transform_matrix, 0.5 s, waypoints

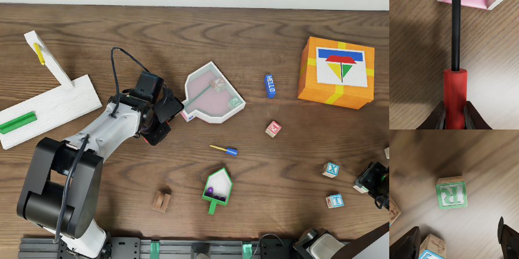R 157 -431 76, 9 -13 -99, -67 -74 3, 63. L 322 120 35, 16 -16 -97, -72 -70 0, 16. Camera 27 30 892, 33 -1 -95, 1 -100 2
right matrix: 0.733 -0.674 0.091 0.157 -0.663 -0.738 -0.127 -0.431 0.153 0.033 -0.988 0.076; gripper: 0.063
left matrix: 0.678 -0.719 0.155 0.322 -0.700 -0.695 -0.165 0.120 0.226 0.003 -0.974 0.035; gripper: 0.016

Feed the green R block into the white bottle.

right matrix: 0.765 -0.633 0.119 0.161 -0.626 -0.774 -0.092 -0.427 0.150 -0.004 -0.989 0.065; gripper: 0.064
left matrix: 0.680 -0.718 0.145 0.319 -0.701 -0.696 -0.157 0.120 0.214 0.005 -0.977 0.033; gripper: 0.000
